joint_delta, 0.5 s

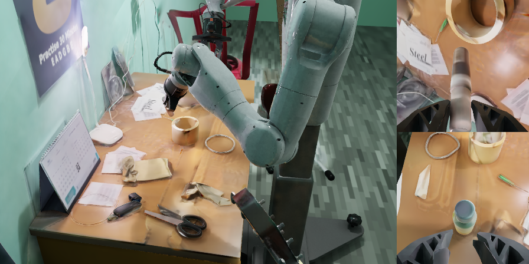R joints -11 -1 -13 -90 34 -15 69, 302 -365 177, -1 57 -82, 100 1 -1, 26. L joints 74 -70 -54 -115 72 -36 -71, 406 -30 180, 42 -47 -78, -3 85 -53, 19. Camera 132 1123 831, 12 -83 -55, -99 -14 0

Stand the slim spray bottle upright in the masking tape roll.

R502501502499501500502501 L265542716575543261631486
